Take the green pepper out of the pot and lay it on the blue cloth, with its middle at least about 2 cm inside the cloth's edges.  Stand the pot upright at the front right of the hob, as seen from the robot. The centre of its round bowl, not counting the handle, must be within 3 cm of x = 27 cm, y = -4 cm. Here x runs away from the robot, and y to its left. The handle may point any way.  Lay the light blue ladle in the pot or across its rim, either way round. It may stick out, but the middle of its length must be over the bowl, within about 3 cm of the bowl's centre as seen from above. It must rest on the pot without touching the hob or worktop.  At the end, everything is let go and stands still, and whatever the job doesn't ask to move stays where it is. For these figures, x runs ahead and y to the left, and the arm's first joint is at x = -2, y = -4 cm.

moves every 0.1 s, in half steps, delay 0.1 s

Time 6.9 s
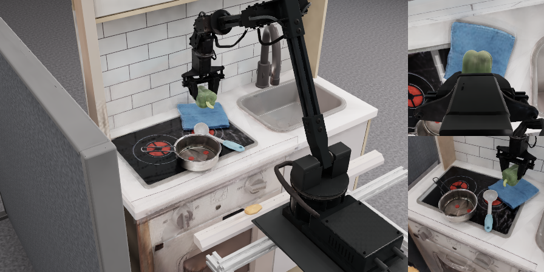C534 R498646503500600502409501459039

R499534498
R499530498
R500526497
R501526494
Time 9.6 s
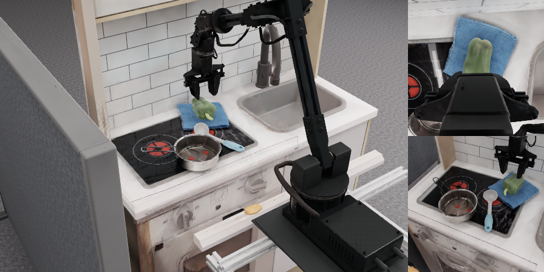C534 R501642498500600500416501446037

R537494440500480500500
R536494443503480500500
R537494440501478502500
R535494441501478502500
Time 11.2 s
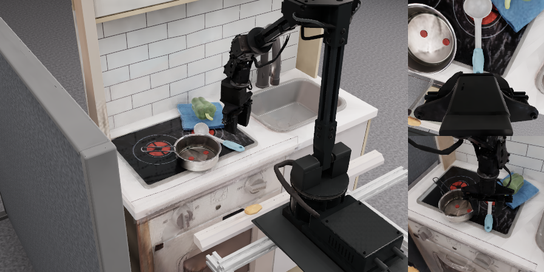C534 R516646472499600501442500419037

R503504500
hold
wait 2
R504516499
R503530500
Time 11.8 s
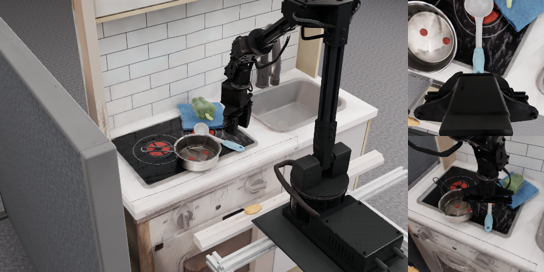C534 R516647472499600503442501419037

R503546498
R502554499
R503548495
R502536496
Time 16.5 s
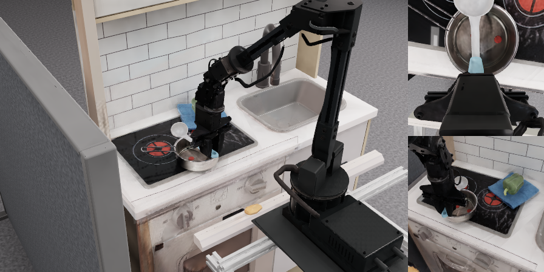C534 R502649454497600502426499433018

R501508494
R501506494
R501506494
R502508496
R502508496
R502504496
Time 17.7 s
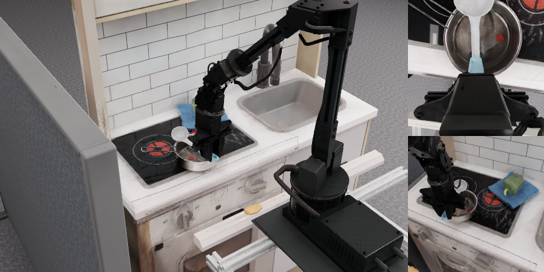C534 R502651453499600501426500432018

R493500513
R496500511
R499500506500502500518
R501498504500502500518
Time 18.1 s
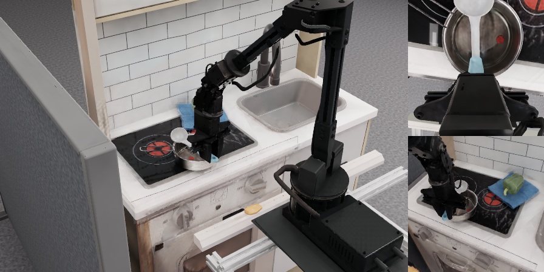C534 R501651454499600500426500432021

R501500504499500498513
hold
hold
hold
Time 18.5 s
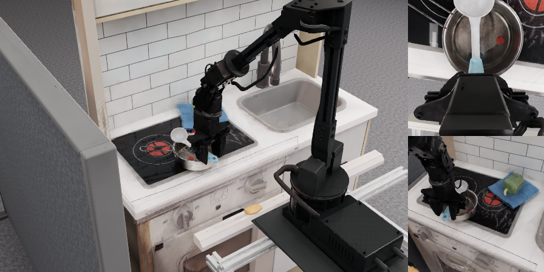C534 R501651454499600500426500432034

hold
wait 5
R495488504
R491476505
R496460521501494502500
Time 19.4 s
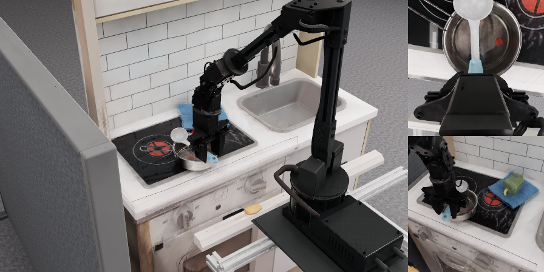C534 R500650455500600499426500433034

R503450533501486502500
R506468546502488503500
R506492546502490503500
R510506538500492500500
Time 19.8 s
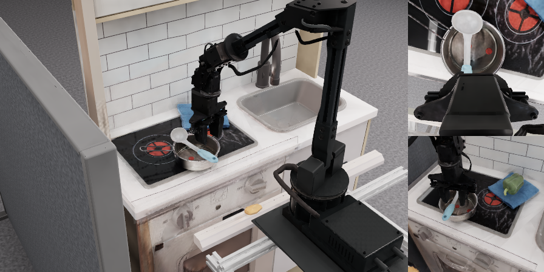C534 R501644463498600502434500425034

R509508531499494498500
R507506525499496498500
R505504519500496500500
R505502509
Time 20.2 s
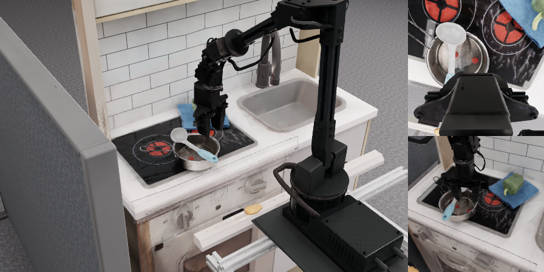C534 R502645468499600502437501422034

R503506508
R502510509499496498500
R502510509
R502510509500496500500
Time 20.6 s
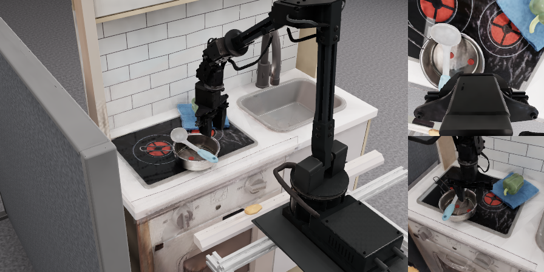C534 R503646469500600500438500421034

R502508509
R501504504
hold
hold
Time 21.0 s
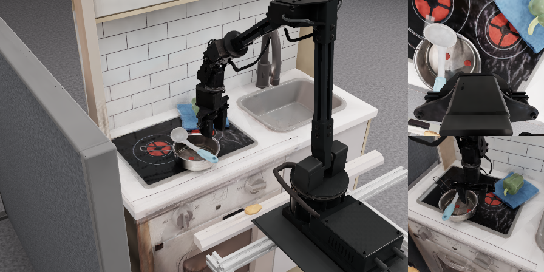C534 R503647470500600500439501420034

hold
R496512501
R492524503501498502500
R496536501
R500542497
R501536494
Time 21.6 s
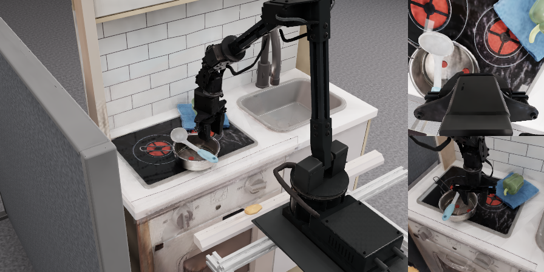C534 R501652473498600503440501420034

R501526494
R499514493498498497466
R499506493496498498466
R501502494499498498481
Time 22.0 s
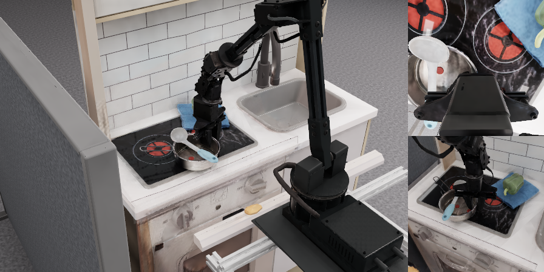C534 R501655473498600502439500420007

R501502494500500500494
R502504493499498498494
R503504495499498498494
R496494501
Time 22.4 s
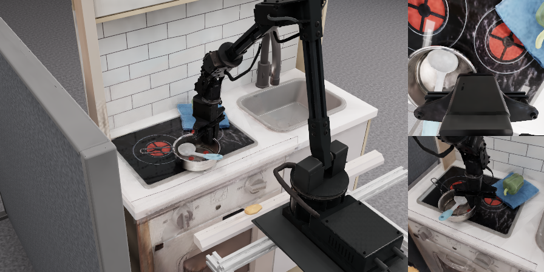C534 R501655473498600502439500420007

R492484506
R492464506
R497448502
R497464502
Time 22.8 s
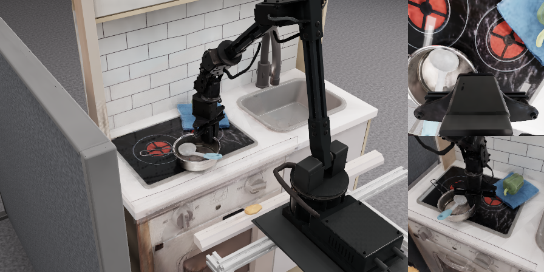C534 R502653471501600497440498420006

R493478508505500503495
R497490505
R495490504
R497492502
R497492505
R498492504
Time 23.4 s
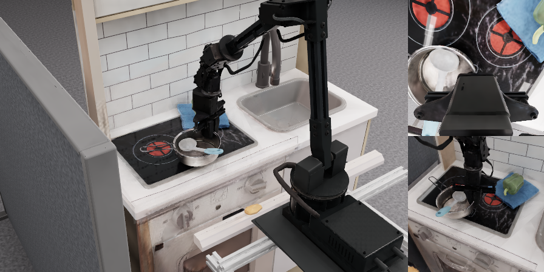C534 R501651472500600499440499420006

R497496502
R500498500
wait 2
R507500505
R513498513
R531500529
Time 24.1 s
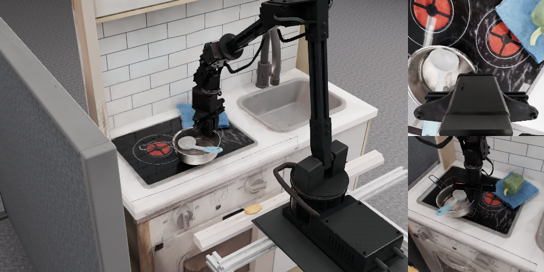C534 R501650473499600500440499420006

R548500544
R553506547
R547510540
R538510531
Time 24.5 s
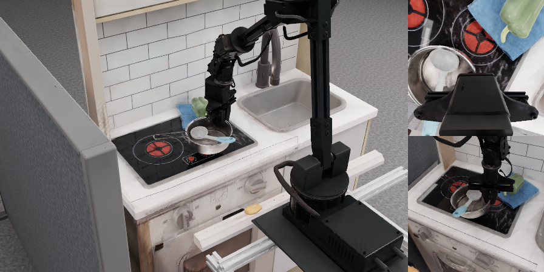C534 R509649481498600502440501420006

R525510519
R516518510
R511526507
R509528505
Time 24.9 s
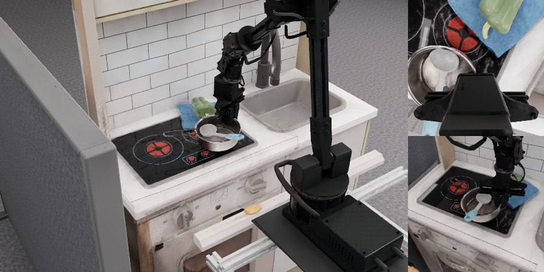C534 R513651484499600501440500420006

R509524505
R508520504
R508518501
R507518499
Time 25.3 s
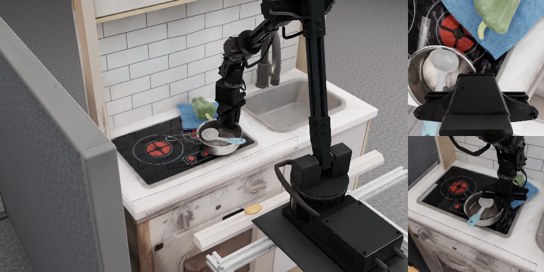C534 R513654485499600501440501420006

R506520498
R504522499
R506518501498502501528
R506516501497502500528
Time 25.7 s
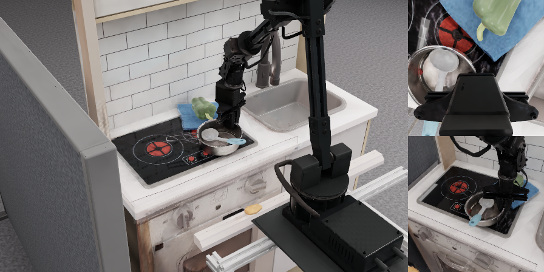C534 R513655486499600503440501420014

R506512498496500498519
R504508499
R505510496
R505510496
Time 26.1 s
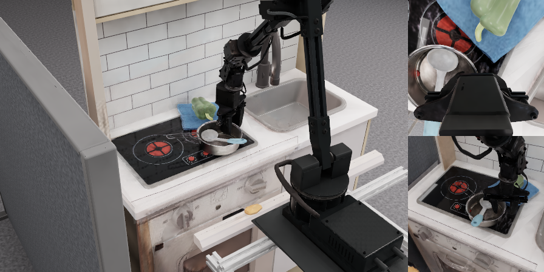C534 R513656486499600502440501420032

R503506498
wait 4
R498490507
R494478512
R496450508500500500524
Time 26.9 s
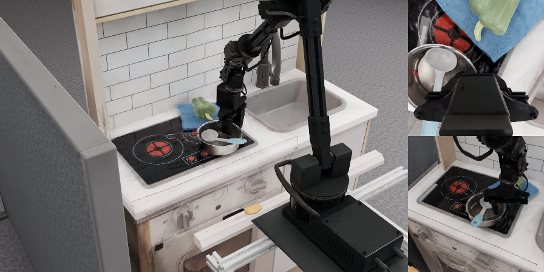C534 R514655486500600500440500420032

R498422504503500500524
R498406504504500502513
R497402505
R498428504
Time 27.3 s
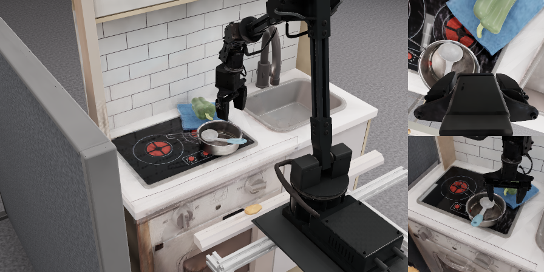C534 R513641486499600498441498419056

R498450504
R501474502
R501486502
R501492502
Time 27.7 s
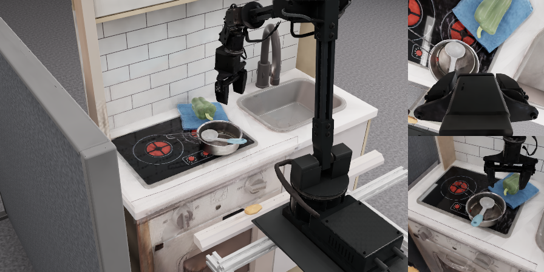C534 R513635486498600499441498419056

R501492502
R500492500
R502494499
hold
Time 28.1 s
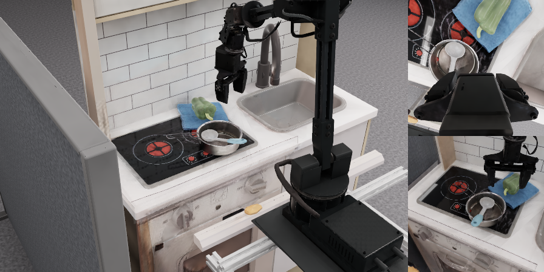C534 R513635486498600500441498419056

hold
hold
hold
hold
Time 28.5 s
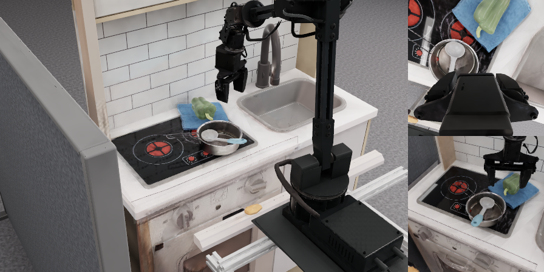C534 R513634486498600500441499419056

hold
hold
hold
hold
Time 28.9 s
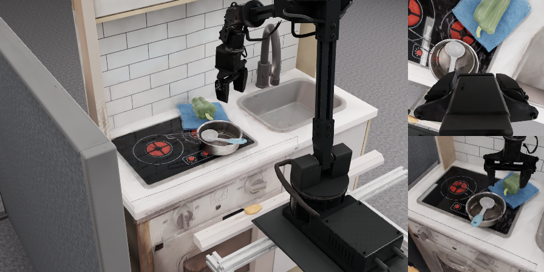C534 R513634486498600500441499419056

hold
hold
hold
hold
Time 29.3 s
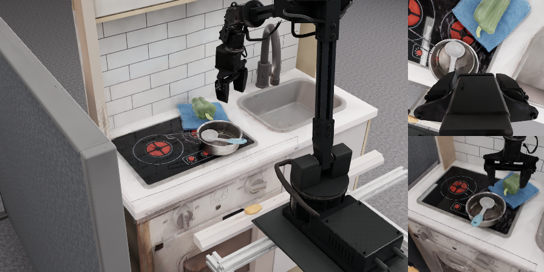C534 R513634486498600500441499419056

done
